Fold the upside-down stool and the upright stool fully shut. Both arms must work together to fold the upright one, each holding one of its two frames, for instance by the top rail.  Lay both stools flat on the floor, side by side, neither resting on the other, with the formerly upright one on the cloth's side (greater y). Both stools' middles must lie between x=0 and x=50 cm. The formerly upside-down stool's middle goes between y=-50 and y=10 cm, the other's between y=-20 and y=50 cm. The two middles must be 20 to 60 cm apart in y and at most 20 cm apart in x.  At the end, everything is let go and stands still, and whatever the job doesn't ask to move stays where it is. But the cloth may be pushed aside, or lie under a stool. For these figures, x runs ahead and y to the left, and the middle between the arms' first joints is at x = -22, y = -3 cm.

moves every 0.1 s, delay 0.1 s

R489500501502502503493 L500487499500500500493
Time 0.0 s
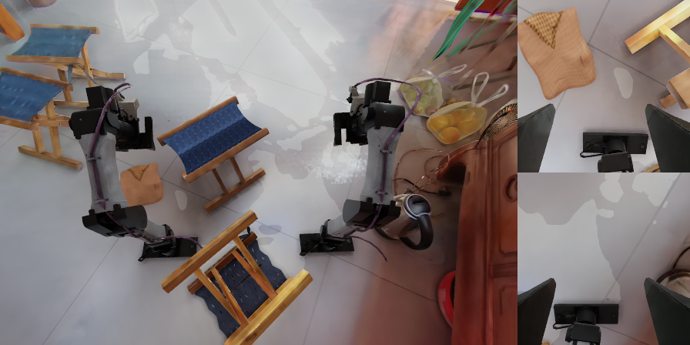C563 R579675368499588547600499503087 L402676364497588548600500505087

R477500502504503507493 L500473498500500500493
R464499502506505511500 L506466507506499497500
R456494498507507514500 L513468516512499494500
R459490495508507514500 L516476514511499491500
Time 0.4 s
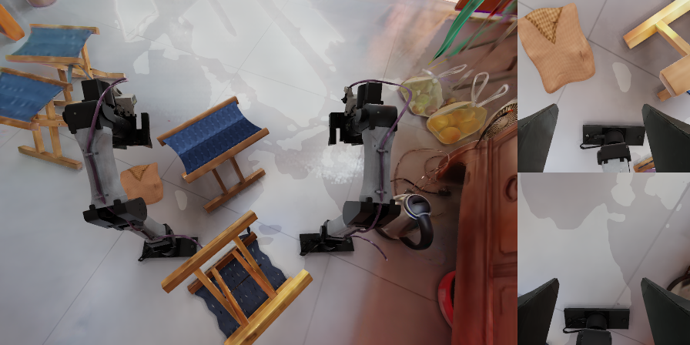C563 R571677370494587549600506501080 L402669364498588548600498506081

R458490493508508516500 L523480516510499487500
R457492492507509517500 L528481519511499484500
R459494491505508516500 L529482518511500484500
R459494488505508517500 L530480519512500483500
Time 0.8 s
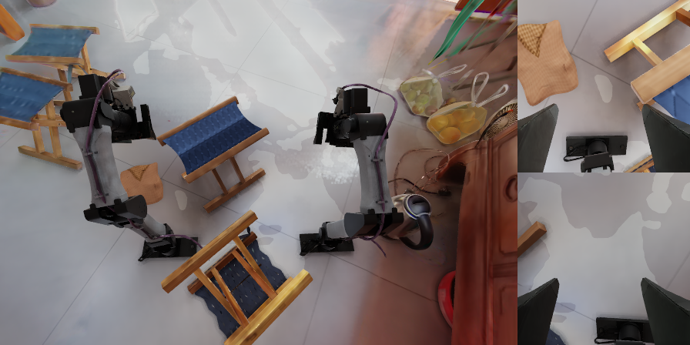C563 R558676369486582556598520496080 L408666369508583555599486508081

R458495487505508518500 L532478519512500482500
R462494486505507516500 L530479517510501483500
R463494485504508517500 L532478515509501482500
R462496484504508518500 L533476516510502481500
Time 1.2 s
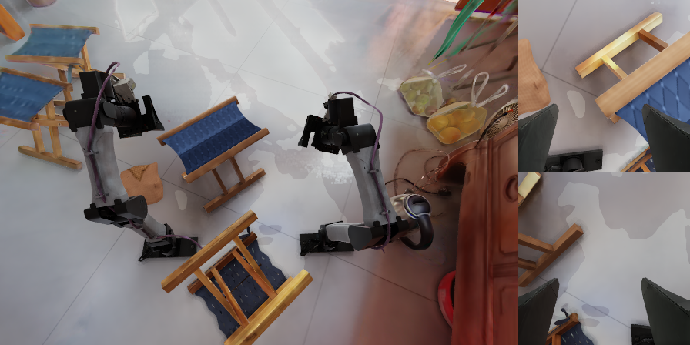C563 R544677366475576560593535494080 L416662374519576561595470507081

R469497485503508516500 L531476515510502482500
R470498484504508516500 L532476513508503480500
R468498484505509517500 L535476512507504479500
R475499485504508514500 L531480510505504482500
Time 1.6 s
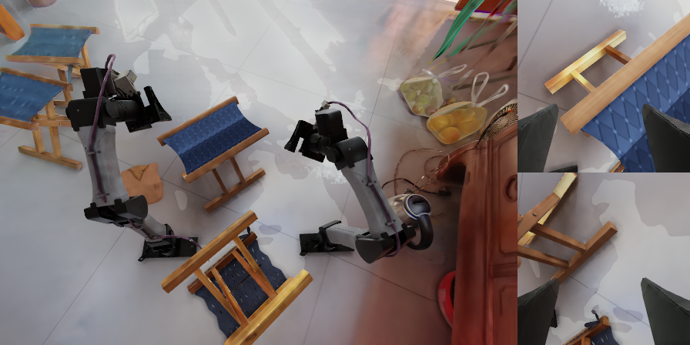C563 R533677362466569564587549494080 L423657379530567568590456503081

R476499486503509516500 L533481510504505480500
R472499487505510518500 L534480513504506477500
R469501485505509521500 L537480514503508474500
R472501486505510522500 L539482512501510473500
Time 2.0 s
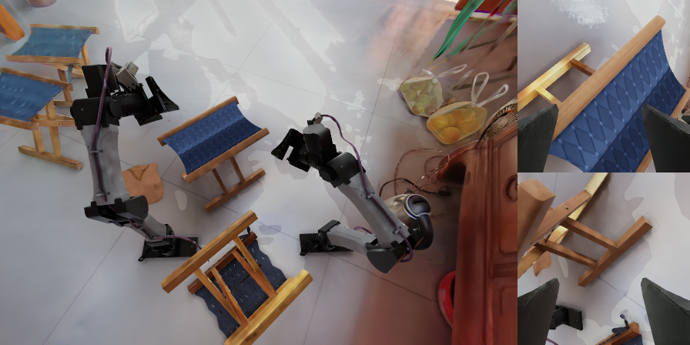C563 R521679357457559569577563495080 L431651384544555571580441496081

R476500489505512522500 L538486512499511472500
R477499491505512521500 L537489512497511472500
R479498494505512521500 L533494512494511472500
R481496497505512521500 L530498513492512472500
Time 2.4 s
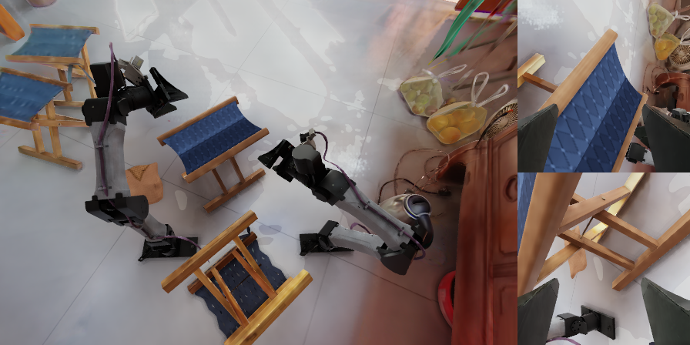C563 R507680352447540575558581497080 L442647392563537568560421487081

R483495498504512521500 L526502512491512472500
R484493498503512521500 L524506511489512473500
R485492499503512522500 L522505505487513473500
R484492501502512522500 L521502501486513474500
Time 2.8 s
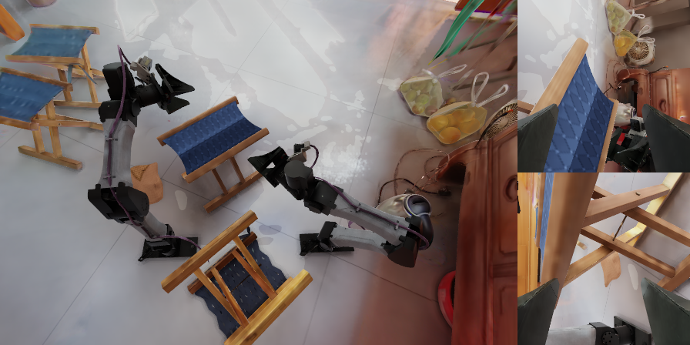C563 R498677350445521580536593500080 L448649399576521561537408485081

R485496502500511519500 L519497494485514476500
R487498502499510515500 L518494490484514479500
R490497502499509513500 L516493488486513483500
R497498502499507509500 L511495490489510488500
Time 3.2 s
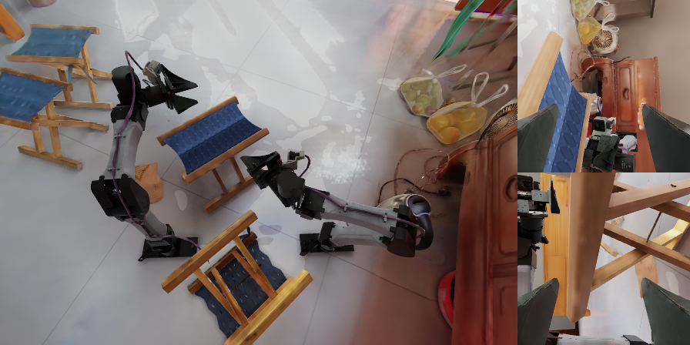C563 R492676349447510584519598500080 L452648400585510552517402490081

R498499502499506507500 L509495490490509491500
R497498502500505507500 L508495491492508493500
R494498501500504507500 L508495491494508493500
R495500500500503506500 L509495491495508494500
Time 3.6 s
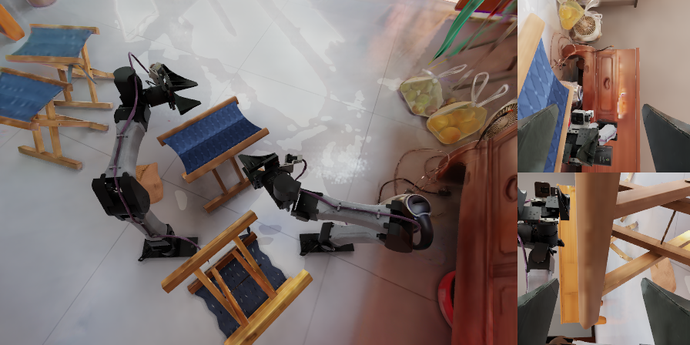C563 R489674350449506586510599499080 L454646398588505546508400497081

R495500499499503506500 L508496491494508494500
R495499499499503507500 L508496491494508494500
R496500500499503505500 L506498492495507495500
R499501500500502503500 L505500494495505497500
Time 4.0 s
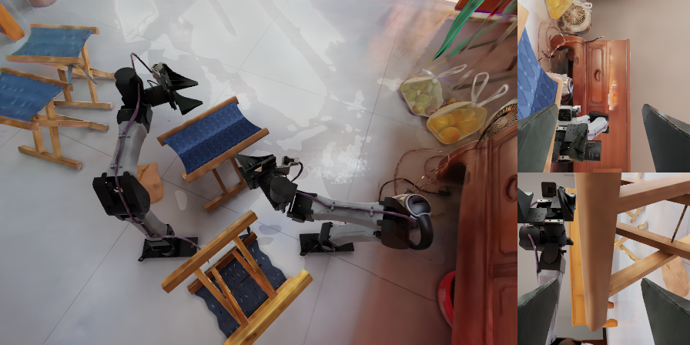C563 R486674350451502587503600499080 L455644396591501541501400500081

L504500496496504498500
L503500497498503499500
L503501498
L503501498
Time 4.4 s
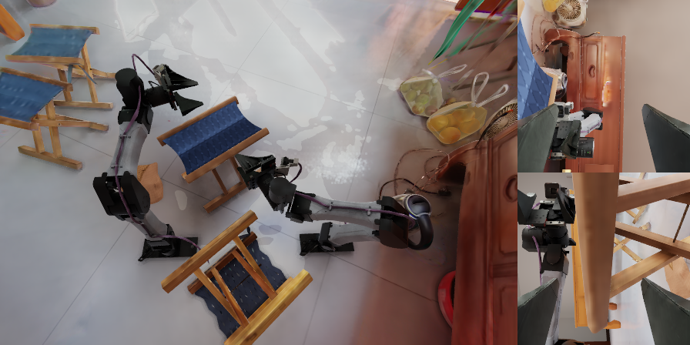C563 R486674350451501587502600499080 L456644395592501539500400503081

L503501498
hold
hold
hold
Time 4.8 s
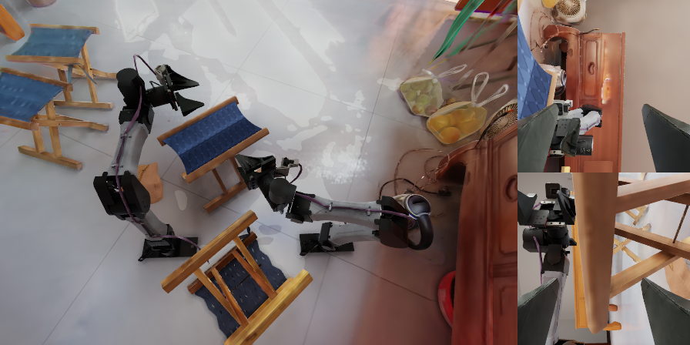C563 R487674350452501588501600499080 L456644395593501538499400503081

hold
R497499506
R495499513
R492499518
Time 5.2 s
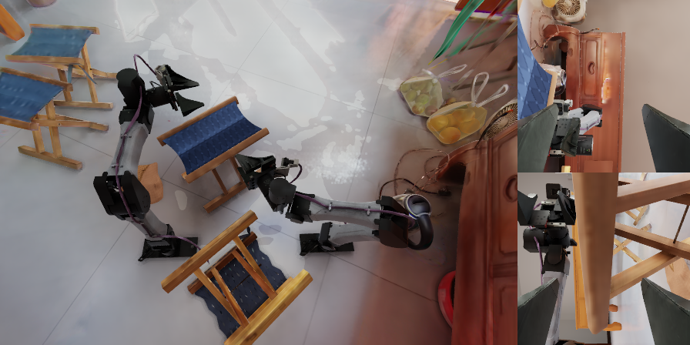C563 R486675350452502588502600499080 L456644395593501538499400503081

R492495520
R492489518
R493483515501499503500
R493482513501499504500
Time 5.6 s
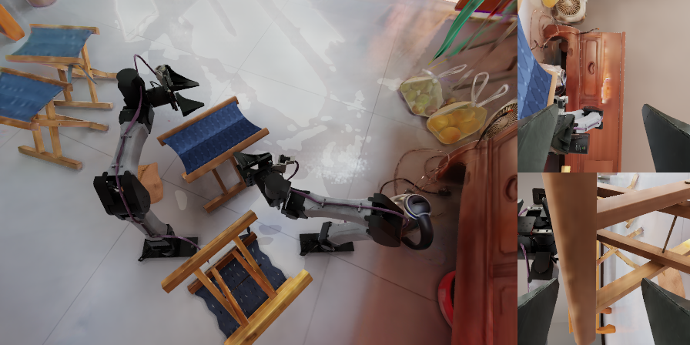C563 R484678355453504588505600498080 L456644395593501538499400503081

R494483512501499504500
R495485512501499503500
R495485513501499503500
R495483512501499504500
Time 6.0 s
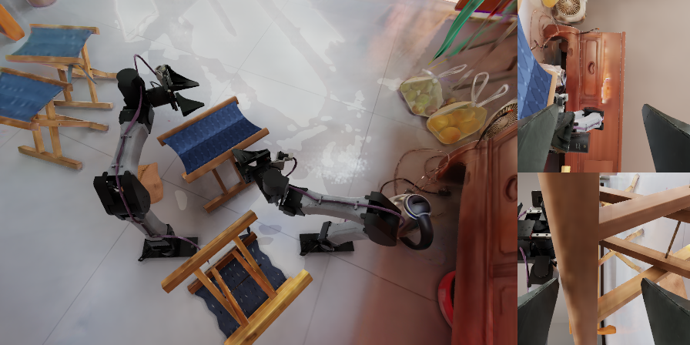C563 R483678358453504588505600498080 L456644395593501538499400503081

R496484509501499504500
R497484506502499504500
R498484505502499504500
R498485506501499503500
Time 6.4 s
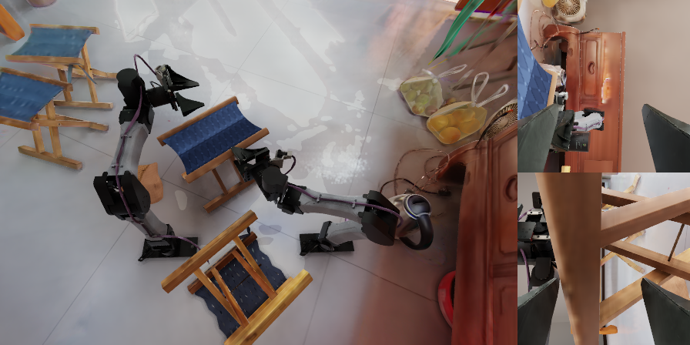C563 R483677359452504588504600498080 L456644395593501538499400503081

R499487506
R499489504
R499495501
hold
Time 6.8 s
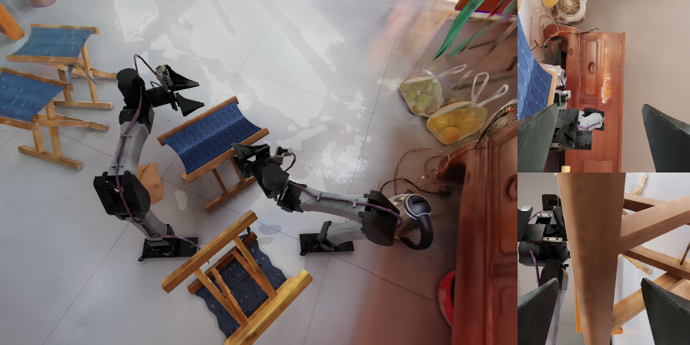C563 R482674360452501588501600499080 L456644395593501538499400503081

hold
hold
hold
R500500501500500500460
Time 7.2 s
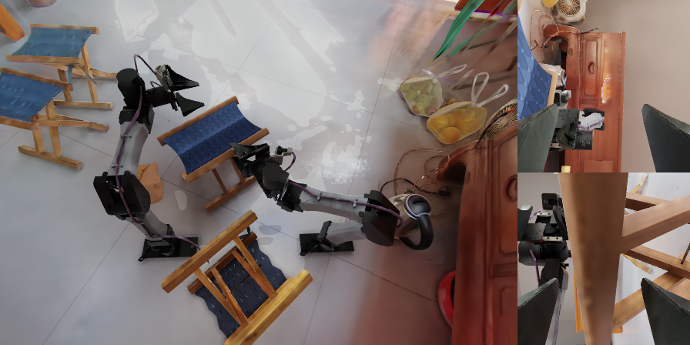C563 R482674360451502587501600499080 L456644395593501538499400503081

R500500501500500500460
R500500500500500500460
R500501500500500500460
R500503500500500499464
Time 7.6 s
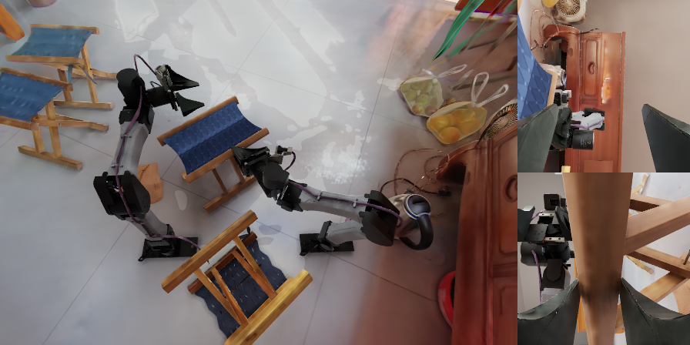C563 R482673361451501587500600499037 L456644395593501538499400503081

R500503500500500499464
R500503500500500499464
R500503500
R500503500
R500503500
R500503500
R506500502500498499490
R512498505500495499490
R522497509500491499490
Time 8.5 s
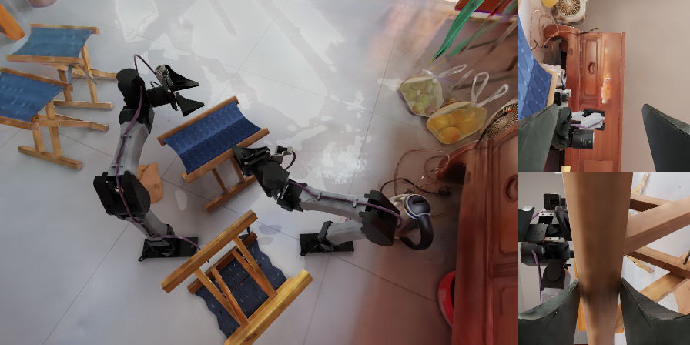C563 R483673362449502586501600498037 L456644395593501538499400503081

R531496511501488500490
R536496513501486500490
R536496513501485500490
R535496511501484500490
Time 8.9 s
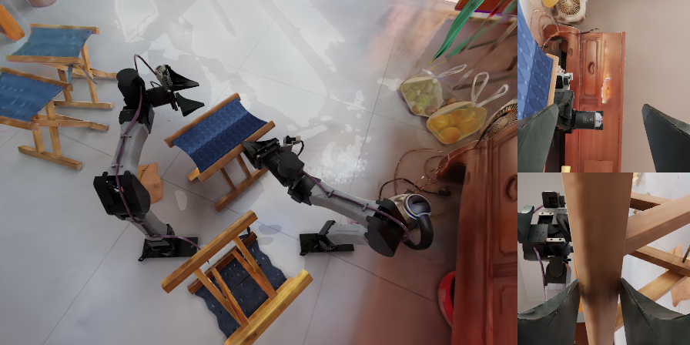C563 R491673367440503580501600497037 L456644395593501538499400503081

R533496509502484501490
R531496507502483502490
R530496507501482501490
R526496506501483501490 L499511500
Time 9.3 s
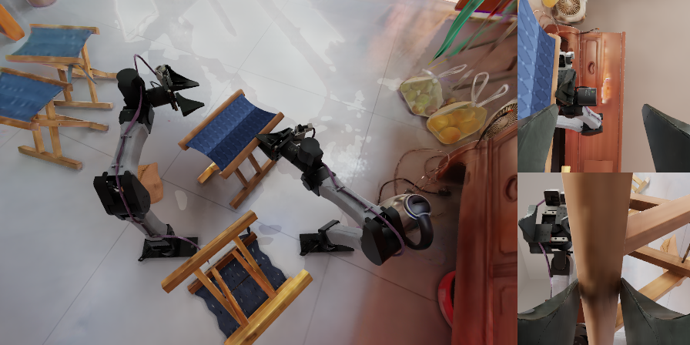C563 R505673373427503568502600497037 L456644395593501538499400503081

R521496506501484501490 L499521500
R511496503500489502490 L499533499
R505495500500494502490 L499537498
R501495499 L498529497
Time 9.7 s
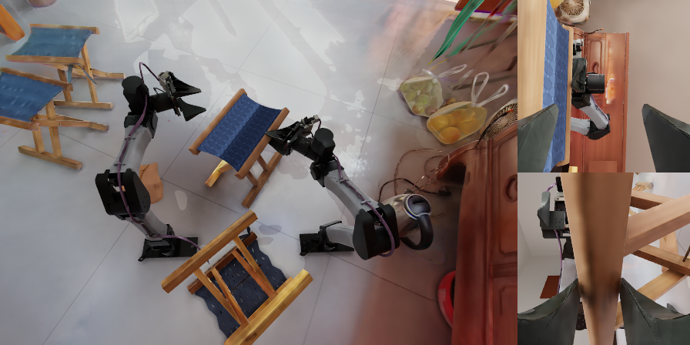C563 R510673375419502559501600498037 L456655395593501538499400503081

R501495499 L498526496
R501495500 L498523496
R501495500 L498523496
R501495500 L498519497
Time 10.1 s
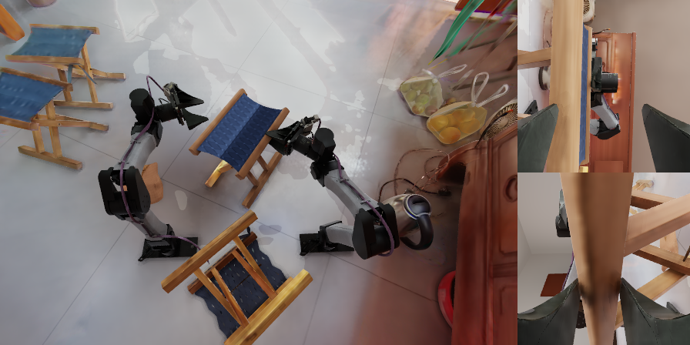C563 R510673375419502559501600498037 L456664395593501538499400503081

R501495500 L498515498
R500495500 L497513499
R500496500 L497512500
R500496500 L498511501
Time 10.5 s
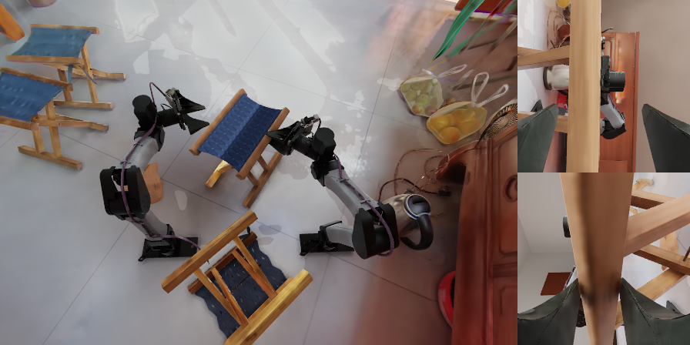C563 R510673375419502558501600498037 L456669394593500538500400502081

R500496500 L498511501
R500496500 L498511500
R500496500 L498511500
R500496500 L498509500
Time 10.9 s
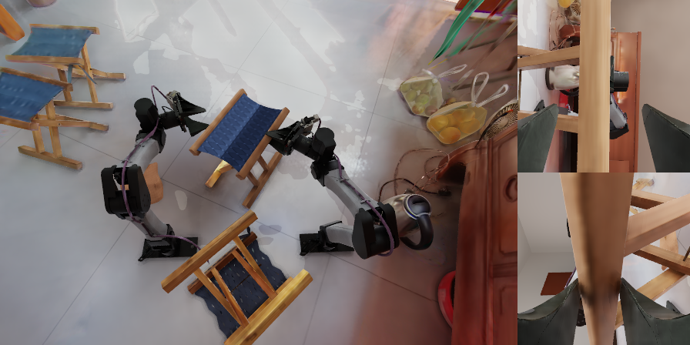C563 R510673375419502558501600498037 L456672394593500538500400502081

R500496500 L498506501
R500496500 L498503501
R500496500 L498502501
R500496500 L498502500
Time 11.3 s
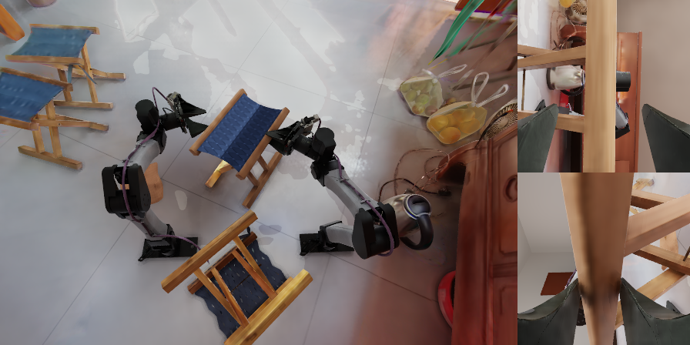C563 R510673375419502558501600498037 L456673394593501537500400503081

R500497500 L498502500
R500497500 L498501500
R500497500
R500497500
R500497500
R500497500
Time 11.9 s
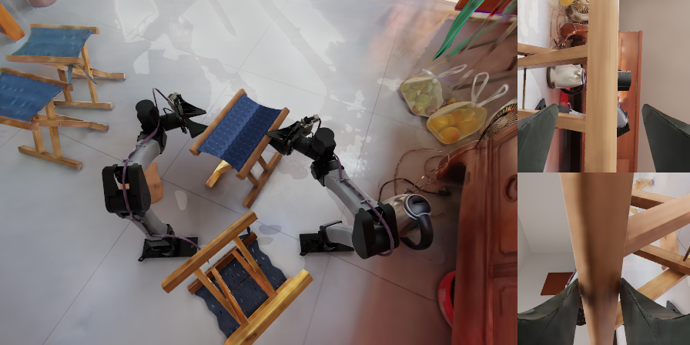C563 R510673375419502558501600498037 L456674393593501537499400503081

R500497500 L506499501
R500497500 L513498501
R500497500 L519498502
R500497500 L521497502
R500497500 L520497503
R500497500 L516496504
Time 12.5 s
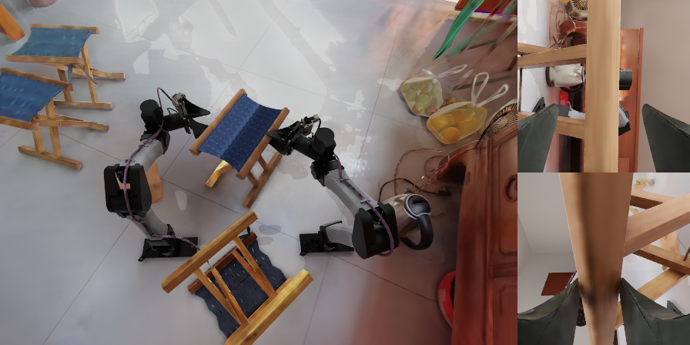C563 R510673375419502558501600497037 L461674393594501535500400503081

R500497499 L514496505
R500498499 L512496505
R500498499 L512495504
R500498499 L512495504
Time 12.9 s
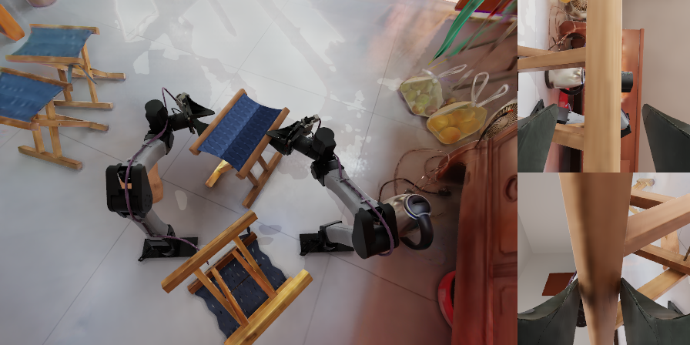C563 R510673375419502559501600497037 L464674393593501536500400503081

R500498499 L512495504
R500498499 L509495504
R500498499 L506495504
L504494504
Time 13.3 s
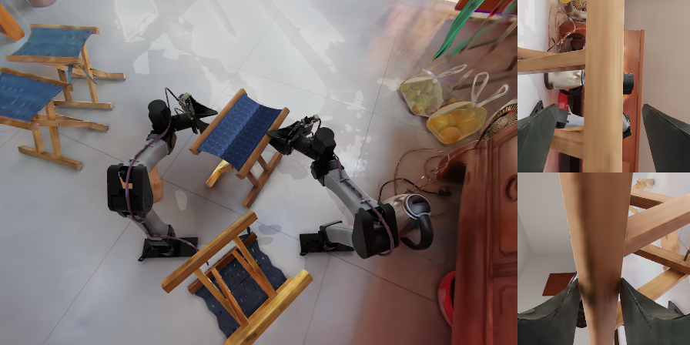C563 R510673375419502559500600497037 L466674393593501536500400504081

L504495504
L504494503
L502494503
L501494502
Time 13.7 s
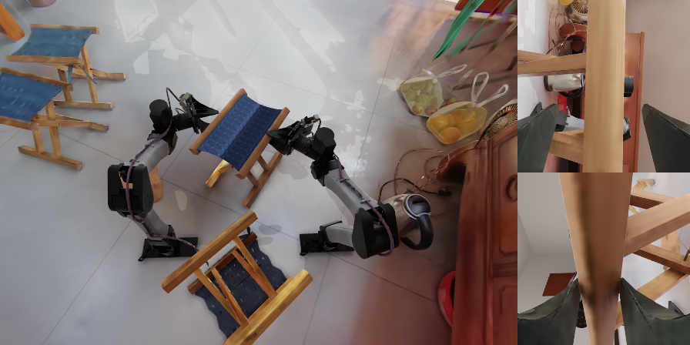C563 R510673375419502559500600497037 L467674394593501537500400504081

L500497501
hold
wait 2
R500499499501500500504 L500500499500501500494
L500500499500501500494
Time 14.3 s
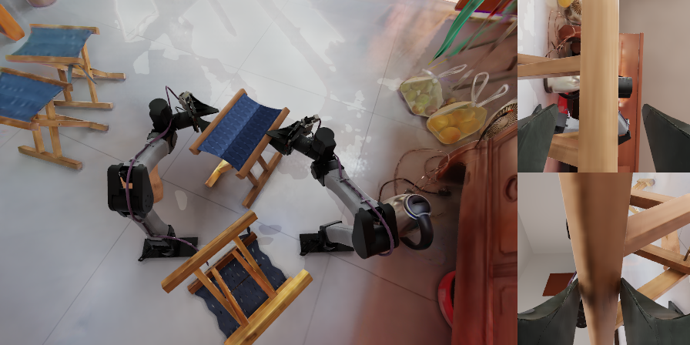C563 R510673375419502559500600497037 L467673394593501537500400503078

L500500499500501500488
L500500499500501500488
L500500499500501500488
L500500499500500500488
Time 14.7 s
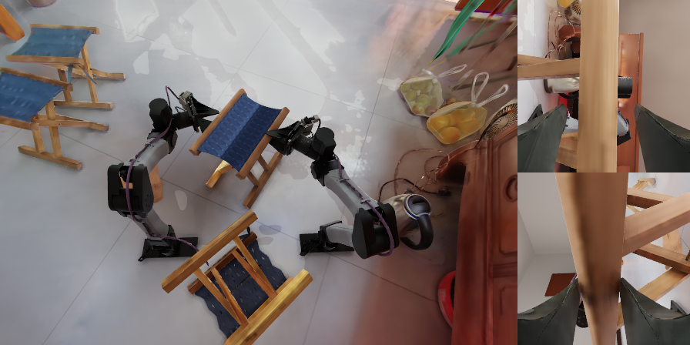C563 R510673375419502559500600496037 L467673394593501537500400503062

L500500500500500500488
L500500500500500500488
L500500500500500500488
L500500500500500500488
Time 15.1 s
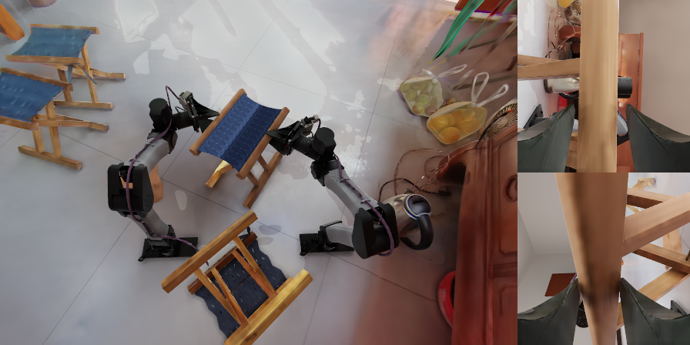C563 R510673375419502559500600496037 L467673394593501537500400503044

L500500500500500500488
L500499500500500500488
L500499500501500500488
L500499500501500500494
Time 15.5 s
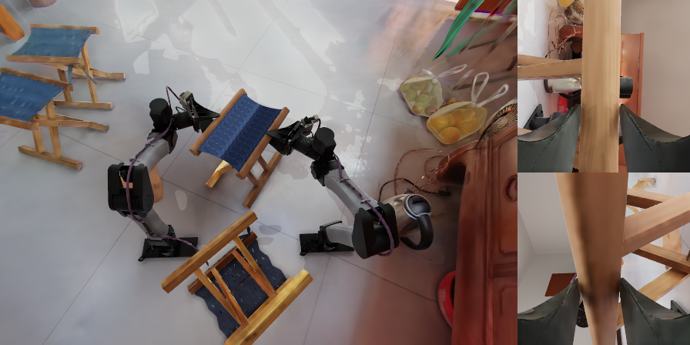C563 R510673375419502559500600496037 L468673394593501537500400503037

L499499500500500500494
L499499500500500500494
L500499500500500500504
hold
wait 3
